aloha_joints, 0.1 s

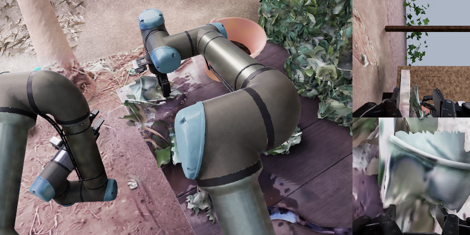R joints 118 -34 53 -109 -90 91, 657 206 16, 0 0 -100, 88 47 0, 64. L joints 101 -14 124 -289 -116 91, 505 420 13, 97 -26 -1, 1 -1 100, 54. Camera -11 -23 833, 55 16 -82, 17 -98 -8
[1.766, -0.251, 2.165, -5.051, -2.030, 1.588, 0.61, 2.066, -0.587, 0.921, -1.907, -1.574, 1.589, 0.73]

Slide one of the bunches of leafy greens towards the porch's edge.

[1.766, -0.251, 2.165, -5.051, -2.030, 1.588, 0.61, 2.075, -0.578, 0.908, -1.898, -1.581, 1.590, 0.74]
